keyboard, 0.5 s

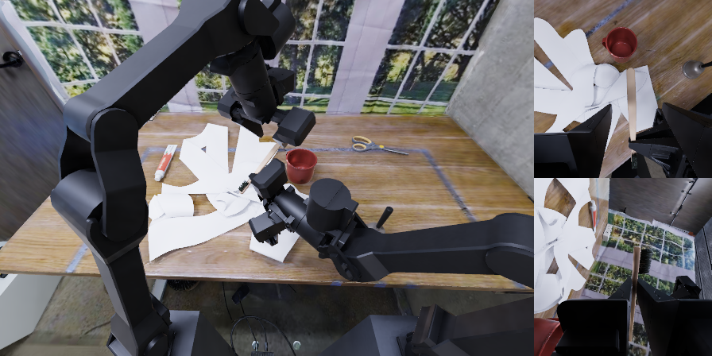R -30 346 328, -68 1 73, -21 -96 -18, 4. L 7 282 382, 24 94 26, 79 -3 -61, 58. Camera 541, -1 72 69, 100 1 0

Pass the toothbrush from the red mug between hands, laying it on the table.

R> x4 L> d5 f27 w10 x58
